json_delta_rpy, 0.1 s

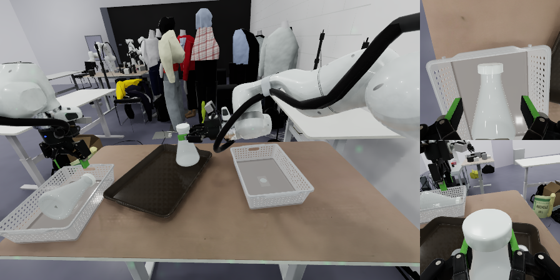R 658 109 154, 8 99 -14, 100 -9 -4, 49. L 500 479 117, 2 0 -100, -5 -100 0, 88. Camera -15 -41 496, 88 5 -48, 3 -100 -5

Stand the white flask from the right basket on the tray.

{"right": {"position": {"x": 0.2, "y": 1.3, "z": -3.7}, "rotation": {"roll": 0.4, "pitch": -0.3, "yaw": 0.4}, "grip": 0.10}, "left": {"grip": 1.00}}
